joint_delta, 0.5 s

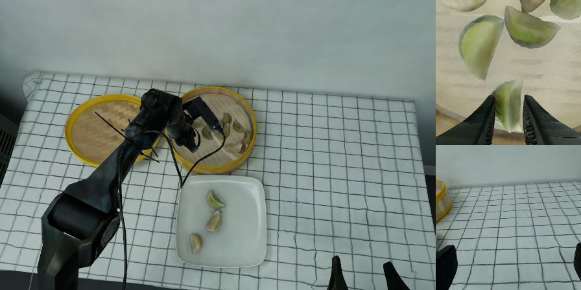R joints -1 -1 4 -1 17 4, 180 -288 155, 96 1 -26, 0 -100 -6, 99. L joints -19 132 -114 -3 66 32, 475 124 66, 15 -6 -99, -77 -64 -8, 21. Camera 169 0 773, 38 4 -93, 9 -100 -1

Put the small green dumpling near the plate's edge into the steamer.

L501524484505496494496
